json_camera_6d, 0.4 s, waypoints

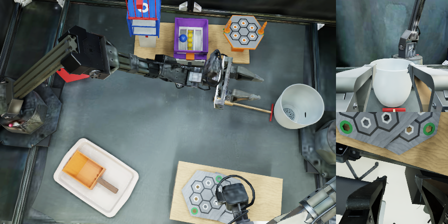R 160 302 723, -1 29 96, 98 -17 7, 42. L 249 -66 836, 95 17 -27, -25 92 -31, 44. Camera 916, 1 -30 -96
{"right": {"position": [0.160, 0.302, 0.723], "rotation": [-0.182, -0.941, 0.284, 0.983, -0.170, 0.066], "gripper": 0.042}, "left": {"position": [0.249, -0.066, 0.836], "rotation": [-0.191, -0.356, -0.915, -0.251, 0.919, -0.305], "gripper": 0.044}}

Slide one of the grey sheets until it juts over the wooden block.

{"right": {"position": [0.159, 0.302, 0.723], "rotation": [-0.182, -0.941, 0.284, 0.983, -0.171, 0.064], "gripper": 0.042}, "left": {"position": [0.250, -0.067, 0.831], "rotation": [-0.209, -0.357, -0.910, -0.256, 0.918, -0.302], "gripper": 0.045}}
